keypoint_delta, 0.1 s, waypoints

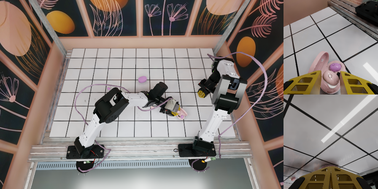R 358 870 472, -29 92 -26, 65 -1 -76, 0. L 208 889 378, 85 41 -33, -45 23 -87, 19. Camera 953, 0 88 48, 100 0 0

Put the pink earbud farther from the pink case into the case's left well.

R500499500499501501499501501 L504506501505499507500500500
